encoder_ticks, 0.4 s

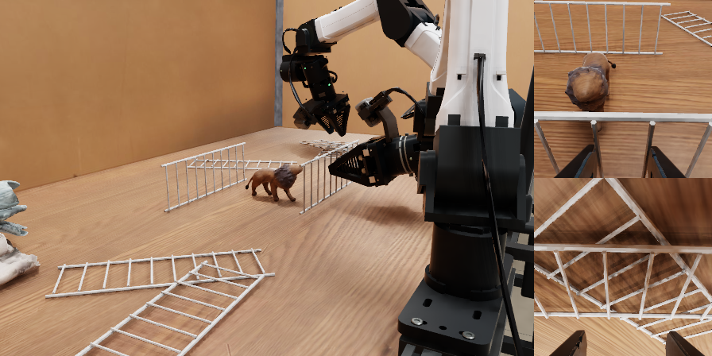R joints -17 142 124 -77 24 -80, 418 -454 56, -20 -37 -91, 89 -46 -1, 41. L joints -74 111 37 27 -67 -46, 239 -32 64, 96 0 -28, 0 -100 1, 27. Camera -53 709 243, 49 -84 -24, -87 -50 0
1853,3661,3454,1177,2320,1142,41,1208,3315,2470,2353,1282,1530,27

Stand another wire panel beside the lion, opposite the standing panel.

1856,3667,3425,1209,2319,1146,42,1212,3337,2468,2361,1282,1521,14
